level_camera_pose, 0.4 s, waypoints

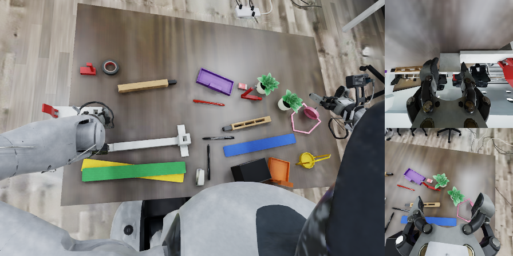R 657 608 335, -21 56 80, 97 0 25, 121. L -141 842 252, -3 86 50, -100 0 -6, 48. Camera 875, 25 94 25, 97 -26 0
R664652334479556580597500525121 L465711313497586550400500494048

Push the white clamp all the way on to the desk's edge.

L469710313498586550400501494004
